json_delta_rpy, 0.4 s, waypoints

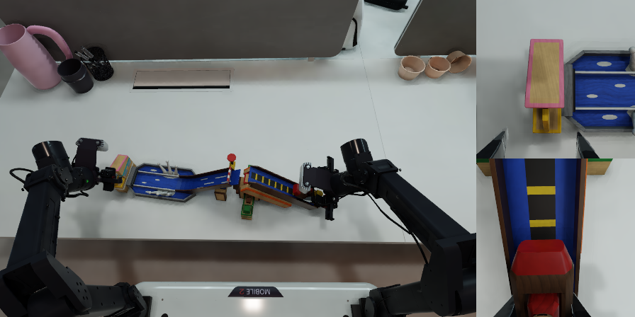R 297 -157 76, 10 59 -80, 99 -15 2, 38. L 337 413 119, 49 -8 -87, -15 -99 1, 49. Camera 2 7 865, 46 4 -89, 1 -100 -4

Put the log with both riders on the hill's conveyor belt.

{"right": {"position": {"x": -0.2, "y": 0.2, "z": -3.8}, "rotation": {"roll": -0.6, "pitch": 0.3, "yaw": -0.3}, "grip": 0.00}, "left": {"position": {"x": 0.1, "y": 0.1, "z": 0.0}, "rotation": {"roll": 0.1, "pitch": 0.0, "yaw": -0.1}}}
